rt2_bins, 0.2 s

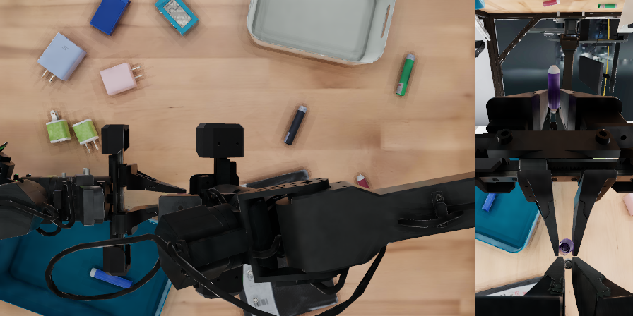R -76 43 194, 1 48 -88, 100 -2 0, 6. L -76 68 156, -1 -100 -3, 100 -1 1, 13. Camera 4 -3 858, -4 -1 -100, -1 -100 1

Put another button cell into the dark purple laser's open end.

0 127 128 126 128 128 128 255 128 128 128 128 128 128 255
